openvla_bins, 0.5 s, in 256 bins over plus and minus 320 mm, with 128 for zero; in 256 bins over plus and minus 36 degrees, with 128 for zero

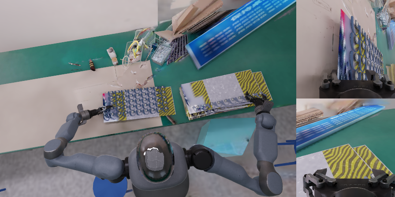R 748 -43 1282, 23 -59 77, 97 21 -13, 102. L -303 72 1466, 77 -25 59, 49 -37 -79, 61. Camera 1428, -5 -34 -94

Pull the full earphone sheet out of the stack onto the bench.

128 128 128 128 128 128 255 128 128 129 126 123 129 157
